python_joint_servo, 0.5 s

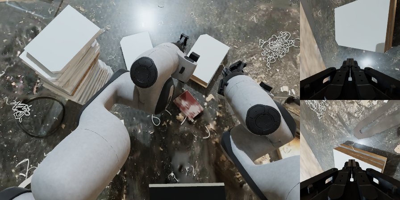R joints 32 34 -29 -121 -27 190 111, 698 -227 117, 62 -7 -78, -69 42 -59, 1. L joints -16 56 -13 -80 -4 176 61, 786 -75 119, 56 -39 -73, -63 38 -68, 1. Camera 433 36 831, 22 0 -97, 1 -100 0
right.servo_j([0.552, 0.602, -0.511, -2.108, -0.470, 3.318, 1.945])
right.gripper.move(0.001)
left.servo_j([-0.283, 0.976, -0.222, -1.388, -0.064, 3.080, 1.070])
left.gripper.move(0.001)

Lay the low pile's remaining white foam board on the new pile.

right.servo_j([0.515, 0.778, -0.487, -1.982, -0.417, 3.361, 1.969])
right.gripper.move(0.000)
left.servo_j([-0.296, 1.192, -0.243, -1.131, -0.042, 3.035, 1.103])
left.gripper.move(0.000)
